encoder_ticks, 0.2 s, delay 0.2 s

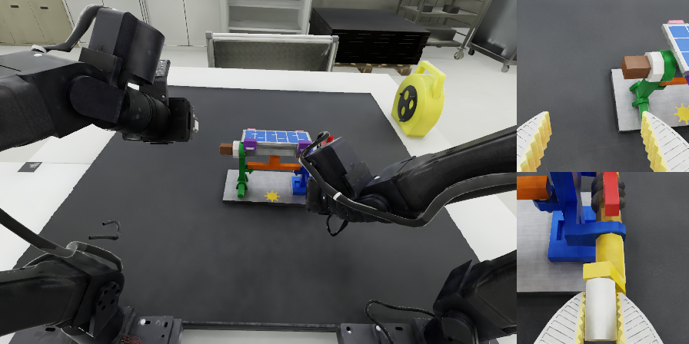R joints 47 79 26 3 32 35, 281 -110 96, 77 2 -64, 0 -100 -3, 14. L joints -21 50 46 -36 -10 -15, 274 182 251, 76 -14 -63, -10 -99 10, 49. Camera -155 38 522, 76 -1 -65, 2 -100 4
2578,2943,2346,2077,2410,2441,14,1813,2622,2568,1643,1934,1873,49

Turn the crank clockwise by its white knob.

2601,2988,2361,2094,2436,2458,10,1813,2622,2568,1643,1934,1873,50
